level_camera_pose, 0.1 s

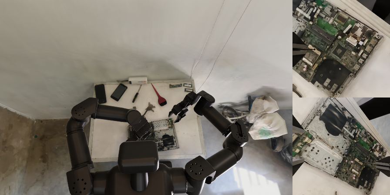R 166 1154 322, -43 82 -38, -66 0 75, 44. L -27 1142 218, 4 100 8, -68 -3 74, 4. Camera 1247, -1 92 38, 100 1 0
R542789330457582462434500575044 L493785304504600508432497574004

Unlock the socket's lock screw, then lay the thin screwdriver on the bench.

R542789330457582462434500575045 L492786304504600507426498568000
